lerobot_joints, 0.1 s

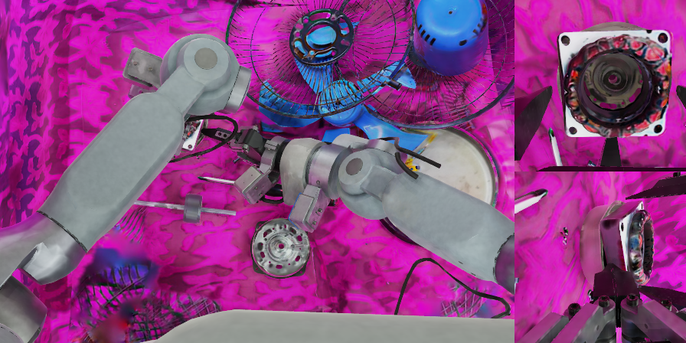R joints -38 72 -51 52 -59 14 19, 391 123 42, 34 83 -44, 25 37 90, 0. L joints 44 -73 12 -75 -106 -19 -81, 406 170 47, 5 20 -98, 96 -29 -1, 100. Camera 110 33 1202, 19 1 -98, 4 -100 0
{"right_j1.pos": -38.1, "right_j2.pos": 72.0, "right_j3.pos": -50.7, "right_j4.pos": 52.4, "right_j5.pos": -58.9, "right_j6.pos": 14.0, "right_j7.pos": 18.5, "right_grip.pos": 0, "left_j1.pos": 44.3, "left_j2.pos": -72.6, "left_j3.pos": 12.4, "left_j4.pos": -74.9, "left_j5.pos": -106.2, "left_j6.pos": -19.3, "left_j7.pos": -81.1, "left_grip.pos": 98}

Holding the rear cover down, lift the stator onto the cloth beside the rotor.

{"right_j1.pos": -38.1, "right_j2.pos": 72.8, "right_j3.pos": -50.9, "right_j4.pos": 50.6, "right_j5.pos": -59.1, "right_j6.pos": 14.4, "right_j7.pos": 19.4, "right_grip.pos": 0, "left_j1.pos": 44.1, "left_j2.pos": -72.5, "left_j3.pos": 12.7, "left_j4.pos": -74.3, "left_j5.pos": -106.6, "left_j6.pos": -19.4, "left_j7.pos": -80.5, "left_grip.pos": 67}
